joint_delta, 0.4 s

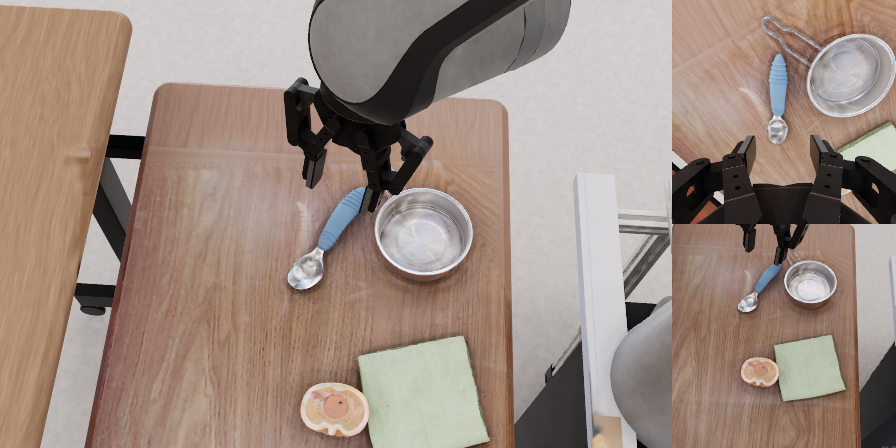R joints -2 -12 -28 -161 23 148 20, 337 -142 110, 14 26 -95, -90 43 -1, 49. Camera 317 245 792, 3 -45 -89, -100 -7 0

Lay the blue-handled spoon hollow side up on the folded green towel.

R523569477528588513427493
